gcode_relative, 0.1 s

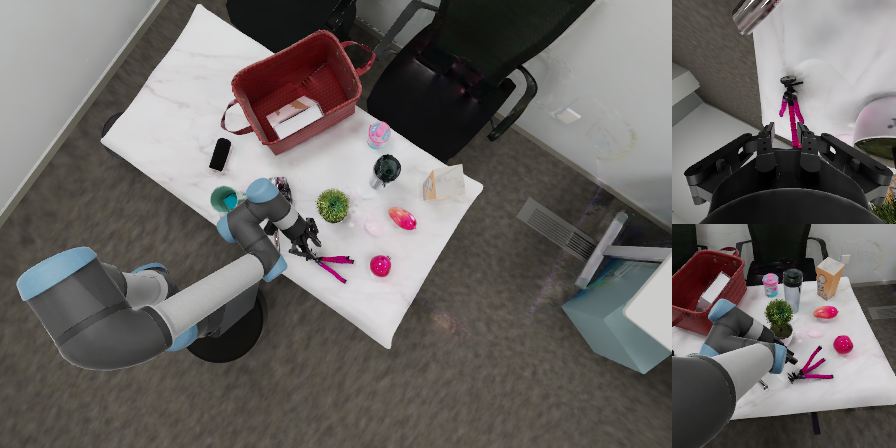R 343 317 117, 57 -46 -68, 21 88 -42, 36. Camera 401 364 1154, 0 4 -100, 98 21 1

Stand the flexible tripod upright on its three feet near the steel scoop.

G91 G1 X1.4 Y0.1 Z-1.2 A-0.3 B0.1 C0.3 S35.9
